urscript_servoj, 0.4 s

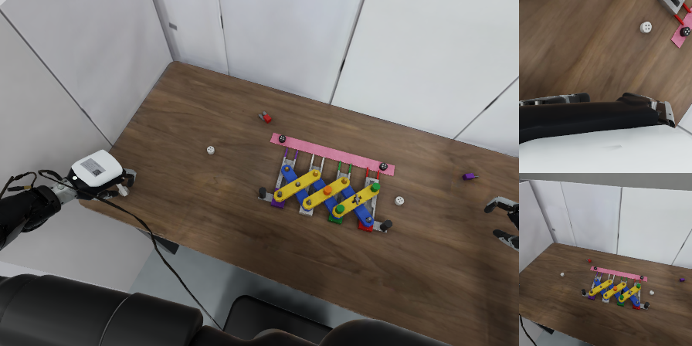R joints -3 -57 1 -11 -33 -14 18, 418 -348 137, 16 31 -94, 79 53 31, 39, tips -48 129 170, -44 183 167, -39 122 101, -55 121 97, -76 122 92. L joints 23 86 -25 17 31 -23 33, 251 548 58, 3 -3 -100, 85 -53 4, 28, tips 29 132 176, 27 177 174, 27 120 107, 46 120 106, 67 124 106. Camera 56 99 807, 42 13 -90, 31 -95 0
servoj([-0.0456, -0.9958, 0.0205, -0.1945, -0.5846, -0.2442, 0.3213]) # right
rq_move(152) # right
set_thumb([-0.048, 0.129, 0.170]) # right
set_index([-0.044, 0.183, 0.167]) # right
set_middle([-0.039, 0.122, 0.101]) # right
set_ring([-0.055, 0.121, 0.097]) # right
set_little([-0.076, 0.122, 0.092]) # right
servoj([0.4064, 1.4961, -0.4412, 0.2996, 0.5336, -0.4006, 0.5806]) # left
rq_move(180) # left
set_thumb([0.029, 0.132, 0.176]) # left
set_index([0.027, 0.177, 0.174]) # left
set_middle([0.027, 0.120, 0.107]) # left
set_ring([0.046, 0.120, 0.106]) # left
set_little([0.067, 0.124, 0.106]) # left

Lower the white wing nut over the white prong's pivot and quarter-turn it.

rq_move(136) # right
set_thumb([-0.047, 0.129, 0.170]) # right
servoj([0.2891, 1.4670, -0.5538, 0.4256, 0.5531, -0.4516, 0.6320]) # left
rq_move(190) # left
